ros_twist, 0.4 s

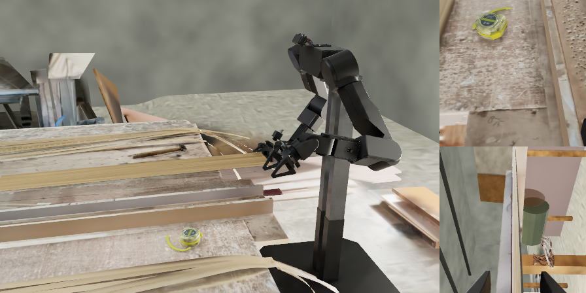R 328 -234 2, 96 28 0, 0 -1 -100, 32. L 449 439 203, 84 9 -54, 2 -99 -14, 99. Base. Camera 860 1787 803, -16 -93 -34, -99 17 0

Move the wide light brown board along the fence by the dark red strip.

right_twist: {linear: {x: 0.007, y: 0.004, z: -0.003}, angular: {x: 0.00, y: 0.00, z: 0.00}}
right_gripper: {position: 0.000}
left_twist: {linear: {x: 0.000, y: 0.000, z: 0.000}, angular: {x: 0.00, y: 0.00, z: 0.00}}
left_gripper: {position: 0.099}
cmd_vel: {linear: {x: 0.000, y: 0.000}, angular: {z: 0.000}}
